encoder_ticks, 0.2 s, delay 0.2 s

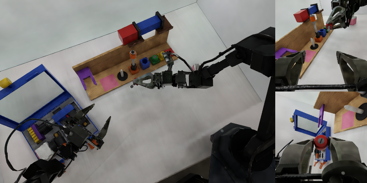R joints -3 31 45 -59 -72 86, 398 -121 132, 57 80 -19, 10 -30 -95, 27. L joints -11 26 50 56 -69 0, 353 58 146, 45 -86 -24, -89 -40 -22, 67. Camera 153 15 763, 31 -17 -94, -51 -86 -1
2018,2404,2555,1377,1230,3023,27,1925,2345,2611,2684,1267,2048,67

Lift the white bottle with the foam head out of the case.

1973,2391,2557,1340,1255,2995,0,1925,2316,2634,2660,1309,2078,68
